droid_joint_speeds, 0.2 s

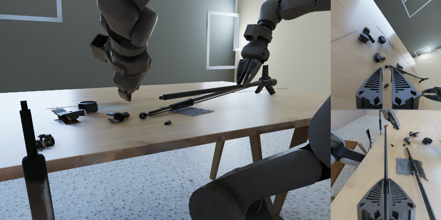R joints -65 -84 -27 -106 30 -11 72, 428 -244 108, 4 58 -81, 100 -1 4, 14. L joints 106 75 -3 -111 -120 27 1, 534 207 105, 64 -59 -49, -5 -67 74, 33. Camera -95 773 206, 65 -74 -18, -75 -66 0

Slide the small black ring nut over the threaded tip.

[0.00, 0.00, 0.00, 0.00, 0.00, 0.00, 0.00, 1.00, -1.76, -0.18, 1.21, -0.36, -0.27, 0.54, 1.78, 0.71]
